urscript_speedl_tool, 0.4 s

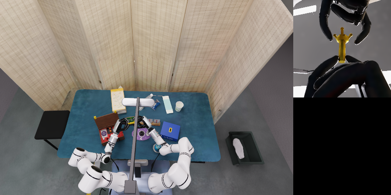R -75 1111 522, -79 -53 -30, -18 -28 94, 41, tips -24 99 118, -42 130 139, -43 79 93, -54 79 74, -68 84 61. L -108 1107 515, 73 -68 -3, -11 -17 98, 11, tips 27 99 112, 52 111 132, 49 78 87, 63 78 74, 72 83 55. Camera 1402, 2 83 56, 100 -2 0

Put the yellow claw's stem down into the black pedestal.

speedl(in_tool([0.000, -0.001, 0.037, 0.01, 0.01, 0.00]), a=5) # right
rq_move(255) # right
set_thumb([0.007, 0.010, -0.016]) # right
set_index([0.000, -0.024, -0.005]) # right
set_middle([0.000, 0.000, 0.000]) # right
set_ring([0.000, 0.000, 0.000]) # right
set_little([0.000, 0.000, 0.000]) # right
speedl(in_tool([0.000, 0.000, 0.000, 0.00, 0.00, 0.00]), a=5) # left
rq_move(255) # left
set_thumb([0.000, 0.000, 0.000]) # left
set_index([0.000, 0.000, 0.000]) # left
set_middle([0.000, 0.000, 0.000]) # left
set_ring([0.000, 0.000, 0.000]) # left
set_little([0.000, 0.000, 0.000]) # left
